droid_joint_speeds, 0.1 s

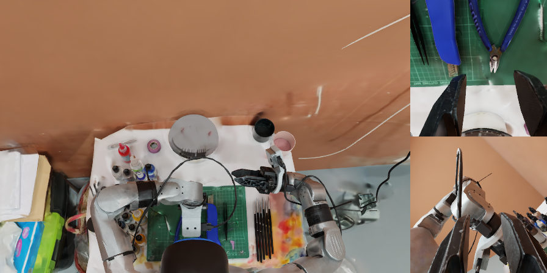R joints -37 -55 27 17 91 40 75, 272 -93 251, 6 96 29, 65 18 -74, 26. L joints -95 39 -94 -10 6 -11 -73, 230 22 96, 2 1 -100, 1 100 1, 40. Camera 14 -6 1121, 39 -1 -92, -2 -100 0

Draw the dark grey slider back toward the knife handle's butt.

[0.00, 0.00, 0.00, 0.00, 0.00, 0.00, 0.00, 0.68, -0.26, 0.58, 0.12, 0.21, -0.33, -0.84, -0.21, 0.51]
